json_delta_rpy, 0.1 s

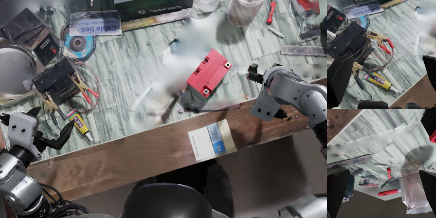R 341 -210 156, 36 -10 -93, 37 93 4, 81. L 220 286 194, 75 -30 -59, -34 -94 5, 82. Camera 159 1 864, 13 6 -99, 4 -100 -5

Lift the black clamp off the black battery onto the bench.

{"right": {"position": {"x": -1.4, "y": -7.0, "z": 1.5}, "rotation": {"roll": 0.0, "pitch": 0.1, "yaw": 1.6}, "grip": 1.00}}
